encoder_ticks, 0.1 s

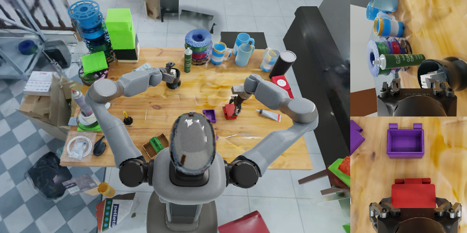R joints -133 -40 77 78 36 -7 -59, 512 -313 44, -2 19 -98, 100 8 0, 94. L joints 129 62 -76 -81 -33 12 6, 754 74 188, 74 -35 -58, -52 24 -82, 57. Camera -190 39 1229, 48 2 -88, 2 -100 -1
539,1590,2919,2937,2456,1970,1371,94,3513,2750,1182,1132,1671,2183,2113,57

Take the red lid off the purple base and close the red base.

538,1589,2920,2935,2459,1968,1373,53,3513,2750,1182,1132,1671,2183,2113,58
